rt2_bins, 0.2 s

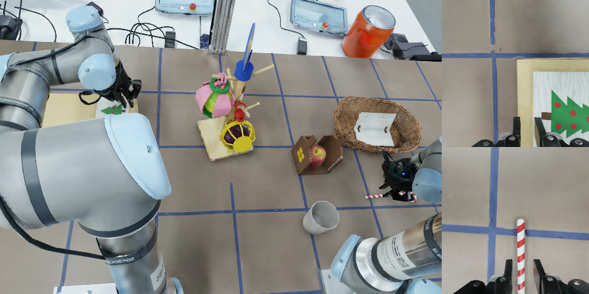R 353 -516 51, 0 0 -100, 100 7 0, 25. L 625 331 144, 0 -21 -98, -3 98 -21, 17. Camera 1 199 954, 49 -16 -86, -8 -99 14

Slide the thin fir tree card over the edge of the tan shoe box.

0 128 128 128 128 128 128 180 128 125 123 128 128 128 255
